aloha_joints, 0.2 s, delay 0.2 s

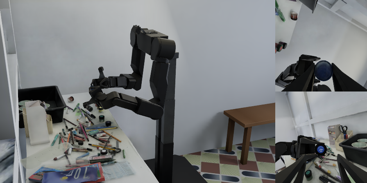R joints -2 14 28 -110 -30 18 6, 478 15 175, 62 76 21, 79 -59 -19, 58. L joints 12 -6 4 102 112 47 -70, 520 79 163, 26 -96 11, 38 21 90, 32. Torso joints 20. Base. Camera 837 1851 806, -30 -89 -34, -95 32 0
[0.208, -0.109, 0.073, 1.785, 1.951, 0.820, -1.220, 0.32, -0.031, 0.243, 0.485, -1.911, -0.523, 0.311, 0.111, 0.58, 0.020, 0.000, 0.000, 0.000]

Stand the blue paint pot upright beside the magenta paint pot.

[0.207, -0.086, 0.067, 1.811, 1.948, 0.851, -1.187, 0.21, -0.082, 0.190, 0.505, -1.870, -0.505, 0.295, 0.138, 0.60, 0.020, 0.000, 0.000, 0.000]
